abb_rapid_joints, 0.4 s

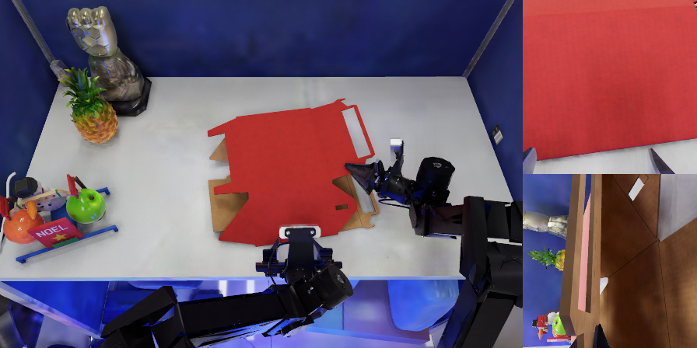R joints -10 117 53 44 -58 60, 470 -240 86, 64 74 -22, 3 -30 -95, 2. L joints -68 125 78 -2 -54 -43, 313 -100 50, 87 -6 -48, -6 -100 1, 68. Camera 4 -4 846, 52 -4 -85, -7 -100 0
T_ROB_R: MoveAbsJ [-10.4,116.7,52.9,44.0,-58.0,59.7], vmax, fine, tool0;
T_ROB_R: g_MoveTo 2.5;
T_ROB_L: MoveAbsJ [-68.3,124.9,78.0,-2.2,-54.0,-43.5], vmax, fine, tool0;
T_ROB_L: g_MoveTo 68.4;

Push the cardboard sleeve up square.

T_ROB_R: MoveAbsJ [-10.1,114.6,53.4,38.4,-56.6,54.8], vmax, fine, tool0;
T_ROB_R: g_MoveTo 0.0;
T_ROB_L: MoveAbsJ [-70.4,130.8,86.0,-13.9,-59.3,-55.0], vmax, fine, tool0;
T_ROB_L: g_MoveTo 68.9;
